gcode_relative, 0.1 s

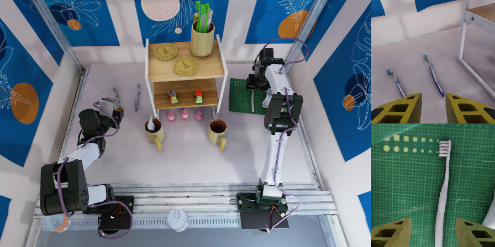R 538 -353 84, 30 2 -95, -8 -100 -5, 40. L 375 289 167, 91 -29 -30, -32 -94 -8, 20. Camera -164 -7 960, 50 0 -87, -2 -100 -1

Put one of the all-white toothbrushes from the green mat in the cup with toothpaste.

T1 G91 G1 X1.1 Y-0.9 Z-2.4 A-0.2 B0.6 C-0.3 S39.4
T2 G91 G1 X0.0 Y0.0 Z0.0 A0.0 B0.0 C0.0 S21.2
